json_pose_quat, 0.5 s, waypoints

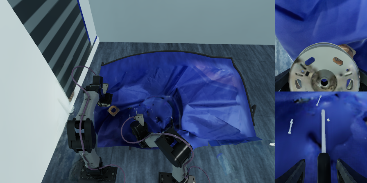R 327 28 26, 74 19 -64, 25 -97 0, 39. L 410 266 163, 35 0 -94, -1 -100 0, 77. Camera -80 13 1011, 57 4 -82, 10 -100 2
{"right": {"position": [0.327, 0.028, 0.026], "rotation": [0.053, -0.899, -0.115, -0.419], "gripper": 0.039}, "left": {"position": [0.410, 0.266, 0.163], "rotation": [0.001, -0.984, 0.004, -0.178], "gripper": 0.077}}

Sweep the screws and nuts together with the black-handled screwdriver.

{"right": {"position": [0.326, 0.026, 0.023], "rotation": [0.051, -0.901, -0.117, -0.415], "gripper": 0.034}, "left": {"gripper": 0.036}}
